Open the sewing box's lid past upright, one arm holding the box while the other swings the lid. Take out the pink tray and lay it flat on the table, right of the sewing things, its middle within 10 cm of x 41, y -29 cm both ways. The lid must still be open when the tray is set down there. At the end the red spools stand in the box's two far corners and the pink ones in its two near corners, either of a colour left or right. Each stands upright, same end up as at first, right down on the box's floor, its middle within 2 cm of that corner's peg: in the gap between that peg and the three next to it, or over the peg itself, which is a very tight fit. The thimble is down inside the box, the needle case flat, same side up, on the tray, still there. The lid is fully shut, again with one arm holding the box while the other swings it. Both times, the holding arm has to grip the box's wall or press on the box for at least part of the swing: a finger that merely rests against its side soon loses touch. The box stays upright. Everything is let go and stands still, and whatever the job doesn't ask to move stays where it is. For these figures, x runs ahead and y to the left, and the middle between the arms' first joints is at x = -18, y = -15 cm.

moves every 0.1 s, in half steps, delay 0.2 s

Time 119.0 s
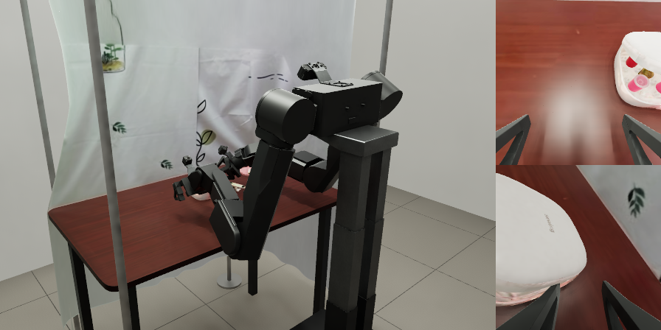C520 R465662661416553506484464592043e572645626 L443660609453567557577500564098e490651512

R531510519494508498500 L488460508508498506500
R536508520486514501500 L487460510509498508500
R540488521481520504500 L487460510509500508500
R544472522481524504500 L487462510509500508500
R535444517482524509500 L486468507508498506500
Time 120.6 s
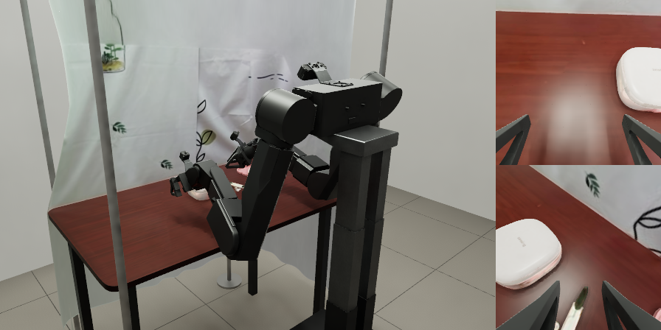C520 R477651667418554518513488598043e576650616 L441654608451564559576499564098e488650510

R504500501
hold
hold
hold
L512506508500502500462
L523512517500502500462
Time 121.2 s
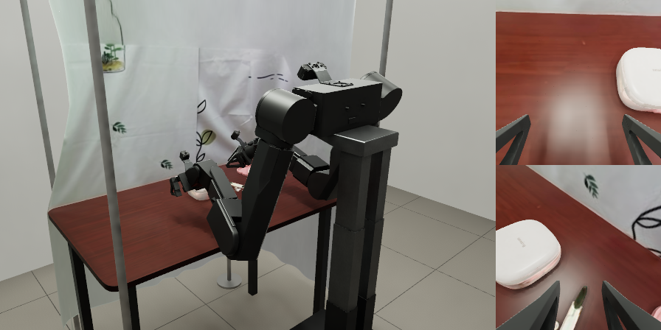C520 R478651667417553518514488598043e576650616 L441654608451564559576499564098e489650511

L559528539498506499473
L591546559498510496493
L623564578499514492500
L618574577496512492500
L596584566492510491500
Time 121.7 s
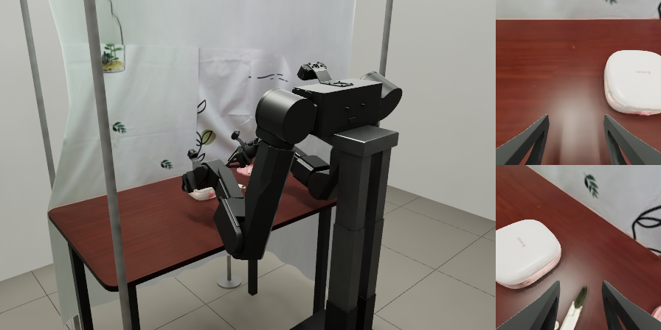C520 R478651667417554518514489598043e576650616 L449654615449561561577502563058e492652515

L575582561492506491500
L544564540492502494500
L535552530495504493500
L521530518497504497500
L519522511495504496500
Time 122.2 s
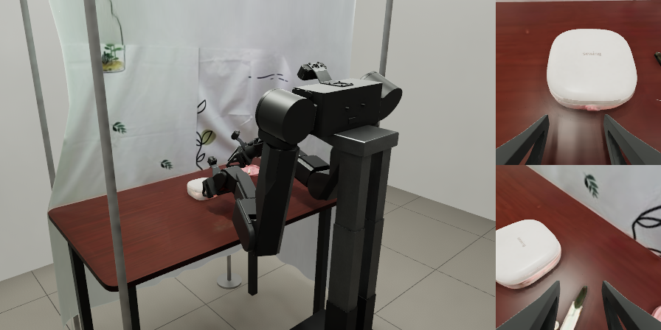C520 R478651667417554518514489598043e576650616 L463666628452562562580500561058e502655525

L521514510497504495500
L519514511
L518512510
L518514510
L516512509
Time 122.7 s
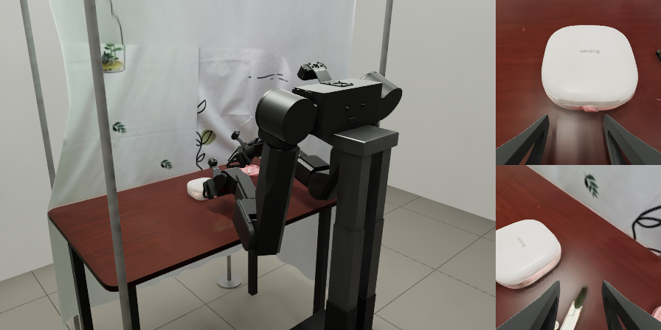C520 R478651667417554518514489598043e576650616 L463667628453563562580501560058e502655525

L510510503
L504504501
hold
hold
L501508508
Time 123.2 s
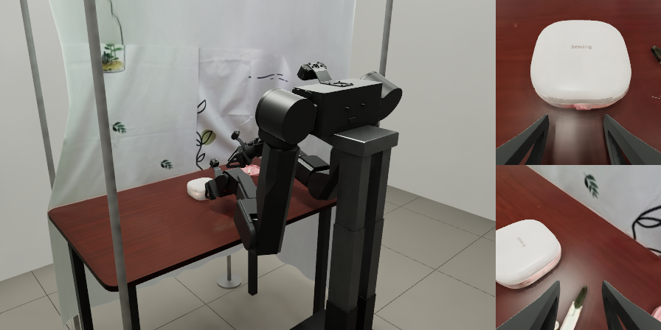C520 R478651667417554518514489598043e576650616 L465669630454564562580500560058e502655526

L498512514
L495510522
L488504524
L484500525
L482500524
L482498521
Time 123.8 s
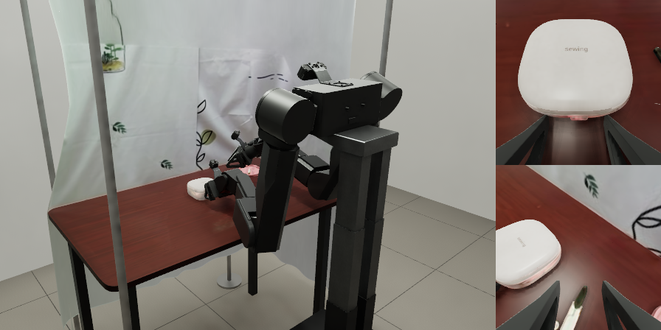C520 R478651667417554518514489598043e576650616 L464671633455564562581500559058e501655529

L483498517
L487500510
L492500504
L496500499
L496498499
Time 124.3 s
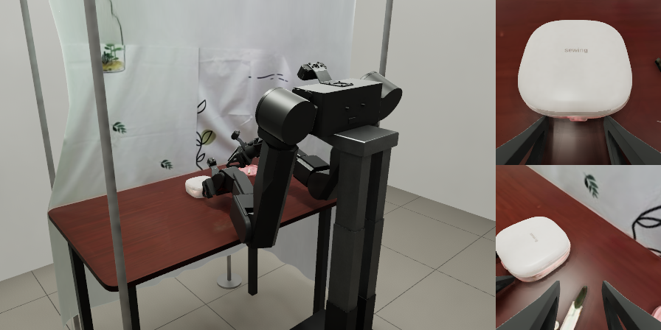C520 R478651667417554518514489598043e576650616 L462671638455564562581500559058e499654534

L496498499
L496498499
L496498499
L496498499
L496498499
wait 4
L505496491
L513492482
L523474464
L530454449
L529446454
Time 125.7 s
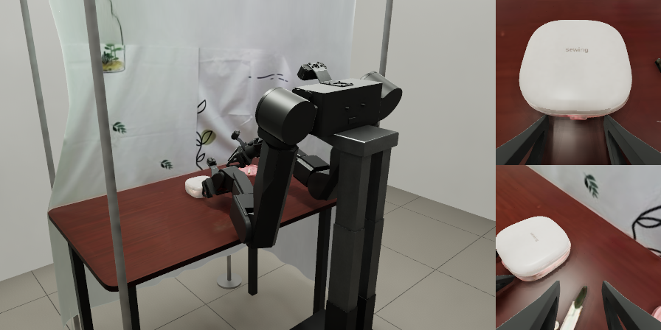C520 R478651667417554518514489598043e576650616 L462670637455565562581499559058e499654533

L515442460
L506452474
L507468480
L506490484
L506498487
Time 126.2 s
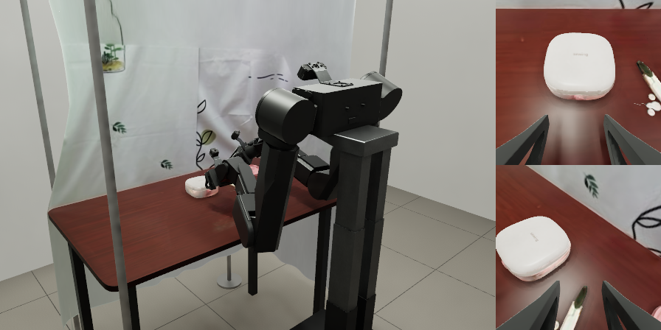C520 R478651667417553518514489598043e576650616 L466658630456564562580498559058e501655529

L506504487
L505504488
L505504488
L505504488
L506504492
L505502497
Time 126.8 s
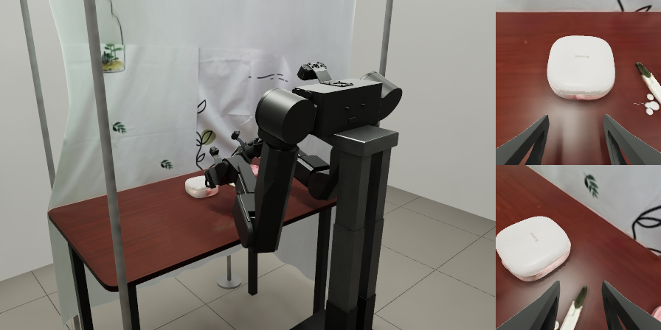C520 R478651667417553518514489598043e576650616 L466657629455564562580499560058e501655528

hold
hold
hold
hold
hold
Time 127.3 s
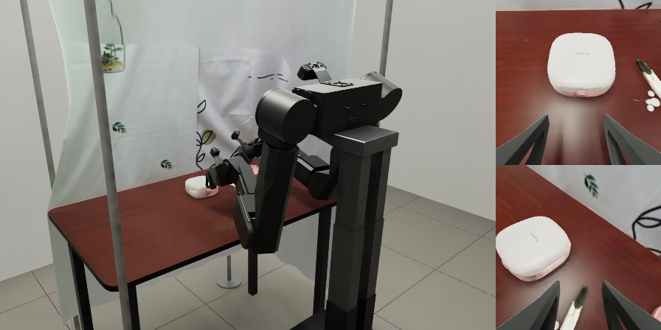C520 R478651667417553518514489598043e576650616 L466657628455564562581499559058e501655527

hold
hold
hold
hold
hold
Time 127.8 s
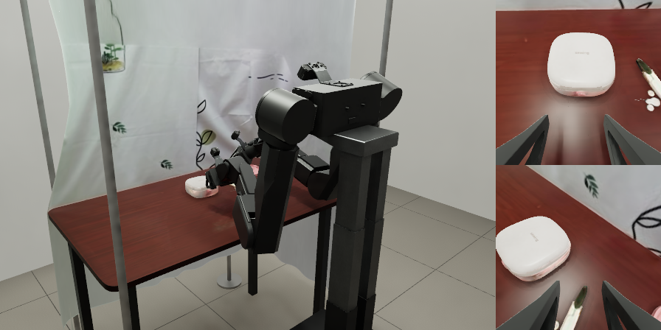C520 R478651667417553518514489598043e576650616 L466657628455564562581499559058e501655527

hold
hold
hold
hold
hold
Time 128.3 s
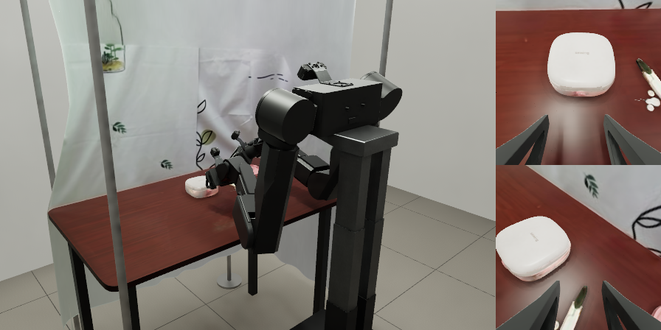C520 R478651667417553518514489598043e576650616 L466657628455564562581499559058e501655527

done
